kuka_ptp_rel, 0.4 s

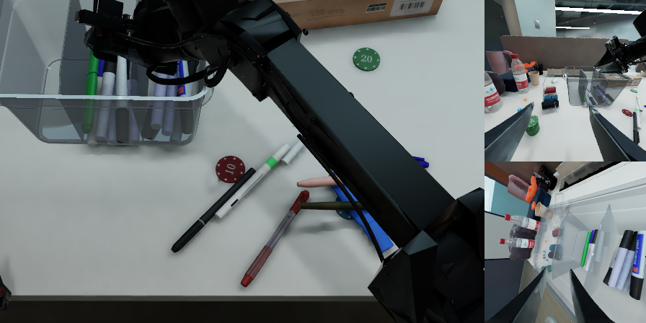R joints 40 139 139 -39 -20 42, 467 152 184, 33 72 -61, 24 -69 -69, 37. L joints -1 2 1 2 0 0, 250 300 178, 100 -1 -1, -1 -100 0, 88. Camera 0 1 847, 44 -1 -90, 2 -100 2

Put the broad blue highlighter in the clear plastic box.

R: PTP_REL {A1 -0.03, A2 0.17, A3 0.40, A4 -0.07, A5 -0.03, A6 -0.03}
R: GRIP(37.7)
